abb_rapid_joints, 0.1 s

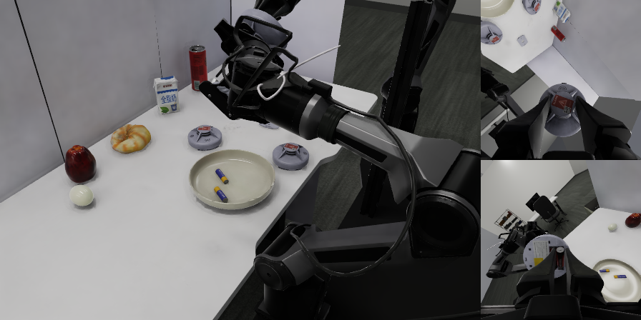R joints 41 82 -80 58 46 -26, 214 57 411, 14 93 -33, 75 -32 -58, 13. L joints -6 41 -42 -76 53 -57, 183 117 389, 52 -84 -15, 66 28 69, 44. Camera -159 683 651, 43 -67 -60, -84 -54 -1
T_ROB_R: MoveAbsJ [40.8,81.8,-79.6,58.0,46.2,-26.0], vmax, fine, tool0;
T_ROB_R: g_MoveTo 12.8;
T_ROB_L: MoveAbsJ [-5.6,41.1,-42.0,-75.7,53.2,-56.6], vmax, fine, tool0;
T_ROB_L: g_MoveTo 43.5;

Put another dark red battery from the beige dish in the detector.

T_ROB_R: MoveAbsJ [40.8,86.8,-87.7,50.8,56.6,-19.9], vmax, fine, tool0;
T_ROB_R: g_MoveTo 0.0;
T_ROB_L: MoveAbsJ [-5.4,40.9,-41.8,-76.9,52.3,-56.3], vmax, fine, tool0;
T_ROB_L: g_MoveTo 20.2;
